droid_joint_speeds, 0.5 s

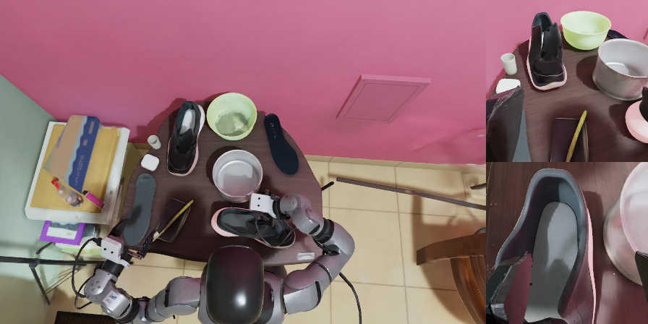R joints -49 -49 21 -37 34 71 53, 233 -32 160, 6 68 -73, 99 -10 -1, 68. L joints 13 45 95 -44 -39 82 -76, 164 284 272, 89 -36 -26, -36 -93 6, 80. Camera 51 -5 1140, 33 0 -94, 0 -100 0

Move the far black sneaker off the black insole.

[-0.03, 0.11, 0.12, -0.11, -0.07, 0.18, -0.21, 0.33, 0.00, 0.00, 0.00, 0.00, 0.00, 0.00, 0.00, 0.00]
